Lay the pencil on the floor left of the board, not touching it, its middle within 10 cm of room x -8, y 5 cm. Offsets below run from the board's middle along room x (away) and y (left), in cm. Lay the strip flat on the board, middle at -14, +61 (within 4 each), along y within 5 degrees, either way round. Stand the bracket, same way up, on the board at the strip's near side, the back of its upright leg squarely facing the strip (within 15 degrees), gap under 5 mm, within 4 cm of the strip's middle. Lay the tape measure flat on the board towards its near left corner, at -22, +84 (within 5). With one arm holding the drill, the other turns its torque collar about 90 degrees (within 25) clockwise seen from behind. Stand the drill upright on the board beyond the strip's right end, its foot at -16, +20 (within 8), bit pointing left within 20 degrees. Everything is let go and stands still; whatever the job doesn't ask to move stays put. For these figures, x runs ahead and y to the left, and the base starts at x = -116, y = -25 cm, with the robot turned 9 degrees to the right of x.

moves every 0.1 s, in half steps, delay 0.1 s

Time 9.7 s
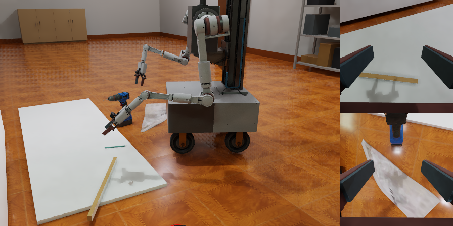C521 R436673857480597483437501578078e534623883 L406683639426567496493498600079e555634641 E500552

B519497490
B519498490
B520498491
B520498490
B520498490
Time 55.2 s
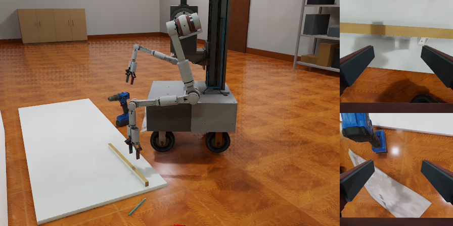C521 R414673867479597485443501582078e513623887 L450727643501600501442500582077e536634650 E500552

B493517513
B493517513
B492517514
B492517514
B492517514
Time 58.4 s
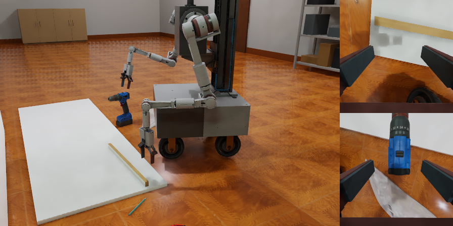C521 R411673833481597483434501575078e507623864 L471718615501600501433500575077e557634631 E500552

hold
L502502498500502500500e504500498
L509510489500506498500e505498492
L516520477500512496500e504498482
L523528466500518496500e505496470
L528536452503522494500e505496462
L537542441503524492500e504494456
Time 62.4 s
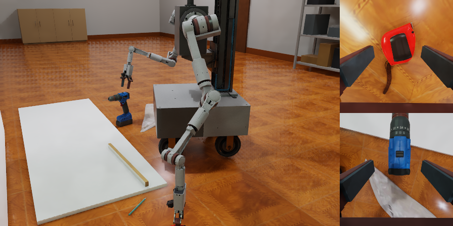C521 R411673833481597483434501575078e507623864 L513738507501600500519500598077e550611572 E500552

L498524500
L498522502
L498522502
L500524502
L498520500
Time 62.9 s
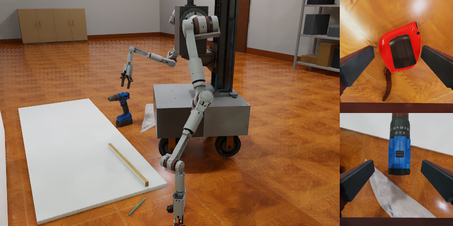C521 R411673833481597483434501575078e507623864 L513744507501600500519500598077e542611571 E500552

L498514502
L496508502
L498506502
L500504500500502500460
L500500500500502500460
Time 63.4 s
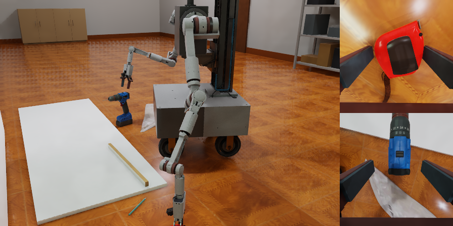C521 R411673833481597483434501575078e507623864 L513748507501600500519500598079e534610570 E500552

L498500500500500500460
L500500500500500500460
L500500502500500500460
L498488500
L500476500
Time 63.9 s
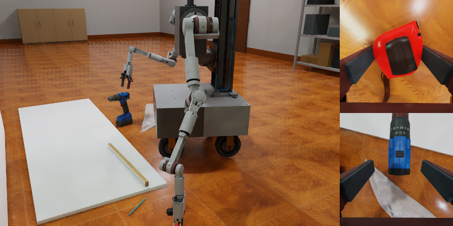C521 R411673833481597483434501575078e507623864 L512747508500600500520500598072e535610570 E500552

L504472498
L504472498
L502474500
L502472500
L502474500
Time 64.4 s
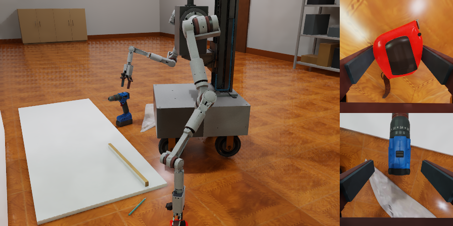C521 R411673833481597483434501575078e507623864 L512742509500600501520499598072e546611572 E500552

L504476498
L502474498
L502472498
L502472500
L500472500
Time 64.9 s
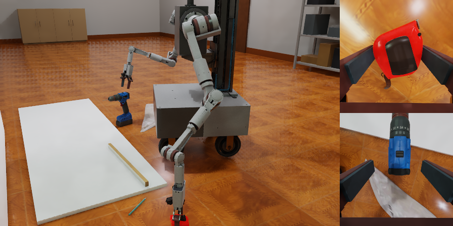C521 R411673833481597483434501575078e507623864 L512734509500600501520499598072e554610572 E500552

L500472498
L502474498
L502486498
hold
hold
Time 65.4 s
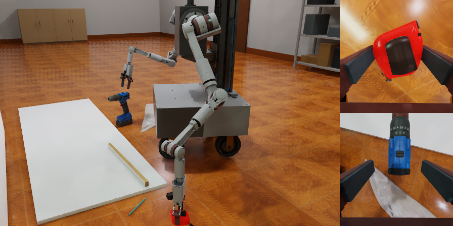C521 R411673833481597483434501575078e507623864 L512728508500600501520499598072e558609572 E500552

hold
L498498502e500500500
L487498507498500498490e498500498
L475502514e494498497
L464504523498502496490e490498495
L455502532497504494490e489498493
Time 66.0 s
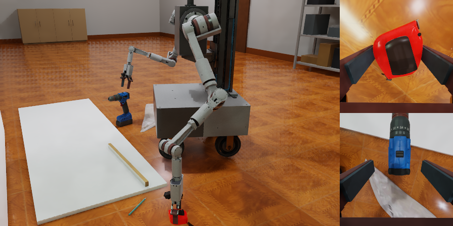C521 R411673833481597483434501575078e507623864 L510728510502600500519499598072e558609571 E500552

L444502541495506493490e487498493
L437506552495504493490e485498493
L434508564494504495490e481498492
L431506576494506497490e483498492
L431508590494506497490e481498492
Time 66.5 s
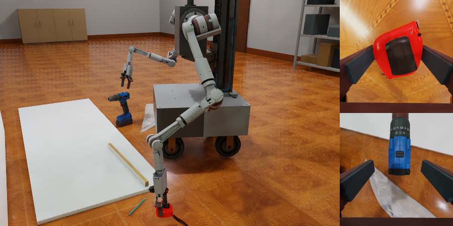C521 R411673833481597482434501575078e507623864 L493730524507600495522504598072e554609569 E500552

L434508602494506497490e477498492
L439508613496506500490e477498492
L446508626498506502490e478498494
L456506630500504504490e478498494
L467504638502504504490e480498494
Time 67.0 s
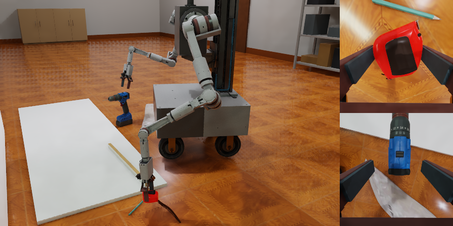C521 R411673833481597482434501575078e507623864 L477732554507599490525508597072e548608567 E500552

L481500639502504504490e480498494
L491500640506502505490e480498494
L501496637508502505490e482498496
L512492628506500505490e484498497
L517490616508500503490e484500499
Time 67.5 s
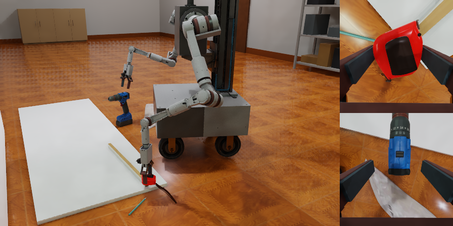C521 R411673833481597482434501575078e507623864 L474731591503600493525506597072e542608566 E500552

L521490602508500501490e486500499
L522490588508498501490e488500499
L521490572506498501490e492498499
L516490550504500500490e496500500
L509494529e500498498
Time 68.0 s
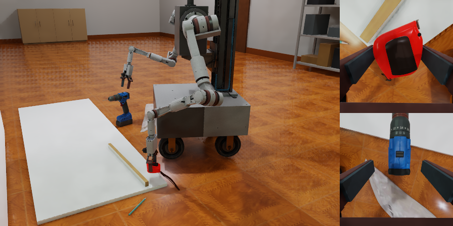C521 R411673833481597482434501575078e507623864 L479729615501600500523500597072e539608566 E500552

L505498511e500498498
hold
hold
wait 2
L500510500
L500522500
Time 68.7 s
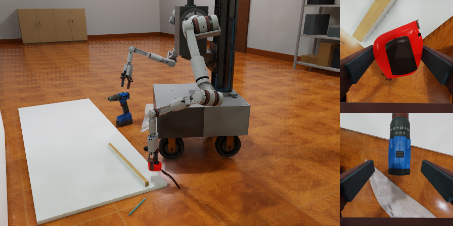C521 R411673833481597482434501575078e507623864 L480728617501600501524499597072e539608566 E500552

L500524500
L500524500
L500524500
L500524500
L500524502
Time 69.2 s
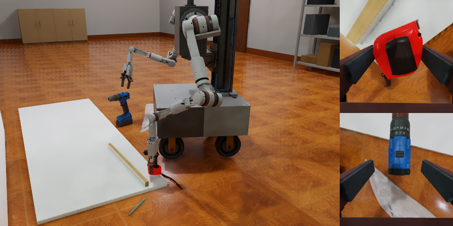C521 R411673833481597482434501575078e507623864 L480734616501600500523499597072e539610568 E500552

L500524500
L500524500
L500522500
L500518500
L500516500
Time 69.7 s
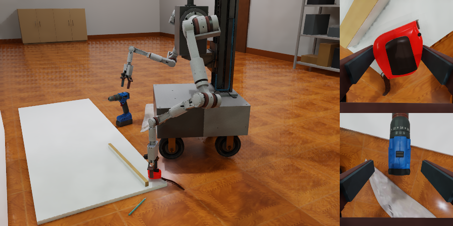C521 R411673833481597482434501575078e507623864 L479741616501600500523499597072e538613571 E500552

L500510502
L500504502
L500502500500500500514
L500502500500500500507
L500500500500500500506
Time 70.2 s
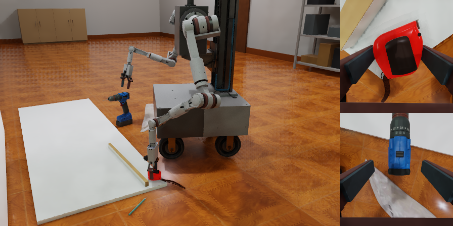C521 R411673833481597482434501575078e507623864 L479743617501600500523499597073e538614572 E500552

hold
hold
hold
hold
L502488500
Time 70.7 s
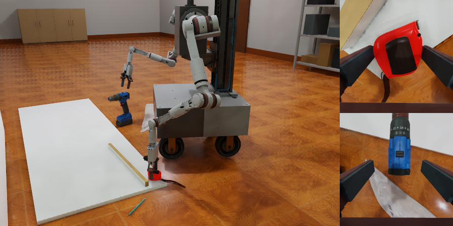C521 R411673833481597482434501575078e507623864 L479743617501600500523499597076e538614572 E500552

L500476500
L498472500
L500472500
L500472500
L500474500
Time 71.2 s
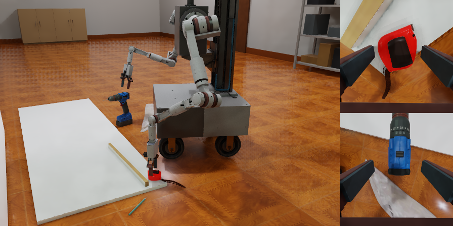C521 R411673833481597482434501575078e507623864 L479736617501600500524500597076e538612570 E500552

L500478498
L500488498
hold
hold
hold
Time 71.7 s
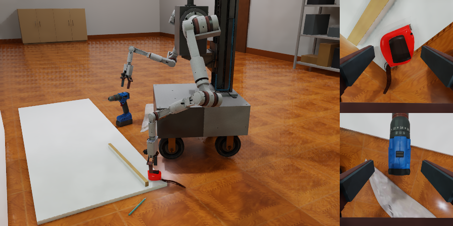C521 R411673833481597482434501575078e507623864 L479733617501600500524500597076e538610568 E500552

R494516497
R486530497502502500500
R486534495
R489536493500502500500
R491538493
R493538491
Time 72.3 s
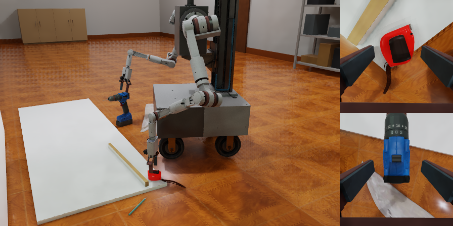C521 R407679833480597483435500576078e506624862 L479733617501600500524500597076e538610568 E500552

R493536491
R495536493
R497526494
R498516496
R496508498
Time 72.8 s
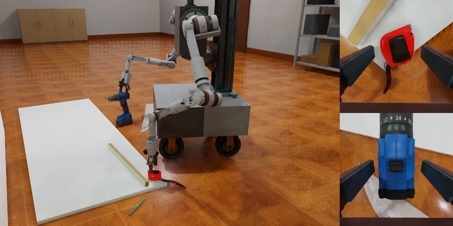C521 R405689831480597483435500576078e506625859 L479733617501600500524500597076e538610568 E500552

R498506498
R500504500500500500460
R500500500500500500460
R500500500500500500460
R500500500500500500460
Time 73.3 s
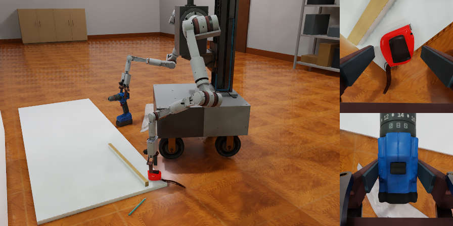C521 R405690831481597483435500576056e506625858 L479733617501600500524500597076e538610568 E500552

R500500500500500500460
R500500500500500500460
R500474500
R500450500
R498442498
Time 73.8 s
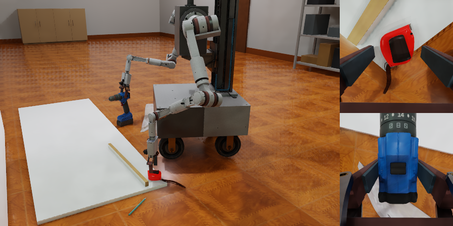C521 R407690831482597484435501576056e506625858 L479733617501600500524500597076e538610568 E500552

R494438499
R496464502
R496490502
hold
hold
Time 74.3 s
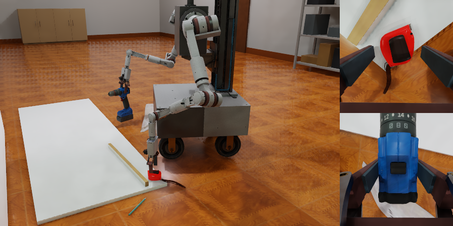C521 R407680831482597484435501576056e503624858 L479733617501600500524500597076e538610568 E500552

hold
R497502470498500498490e489504485
R494508391495496493490e465514445
R493506290491488491490e439522394
R498486209489482491490e421518350
R510454168490476495490e412502321
R508460302494484499490e449494393
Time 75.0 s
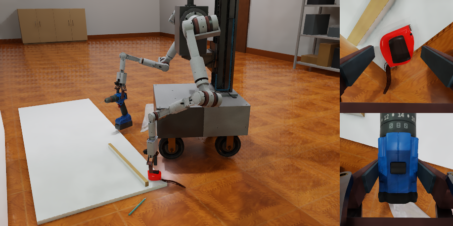C521 R406680793490597479431508572056e492627840 L479733617501600500524500597076e538610568 E500552

R517444307500484502490e452482389
R538418247507478507490e437462341
R555394236503474510490e447450338
R552406302505480512490e465452370
R530440388505486511490e481468424
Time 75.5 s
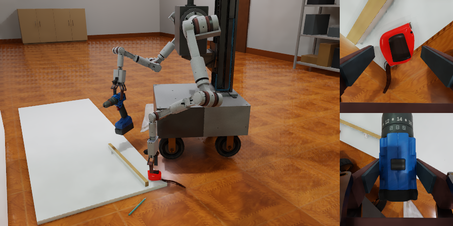C521 R415661727491597477419506558056e477621801 L480733617501600500524499597076e539610568 E500552

R512478459502494504490e494488473
R503494492
hold
hold
hold
